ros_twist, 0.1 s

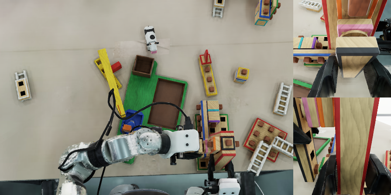R 185 -186 82, 100 -1 1, -1 -100 -1, 31. L 201 -130 114, -1 -85 -53, -100 1 0, 31. Camera 78 5 928, 31 -1 -95, -2 -100 0

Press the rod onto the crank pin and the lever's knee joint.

right_twist: {linear: {x: 0.000, y: 0.004, z: 0.000}, angular: {x: 0.00, y: 0.00, z: 0.00}}
right_gripper: {position: 0.000}
left_twist: {linear: {x: -0.005, y: -0.007, z: 0.004}, angular: {x: -0.13, y: -0.01, z: 0.01}}
left_gripper: {position: 0.000}
